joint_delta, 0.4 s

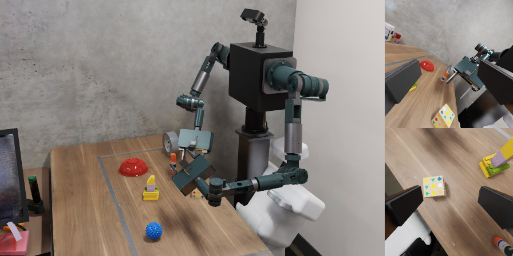R joints -58 101 32 -87 17 82 15, 377 116 133, 31 40 -86, 76 -65 -3, 80. L joints -100 -70 94 -81 -119 83 56, 480 272 236, 10 -99 14, -82 -1 57, 80. Camera 944 1675 914, -32 -88 -34, -94 34 0

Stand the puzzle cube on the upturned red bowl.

R485517438543486419489501 L500500500500500500500499
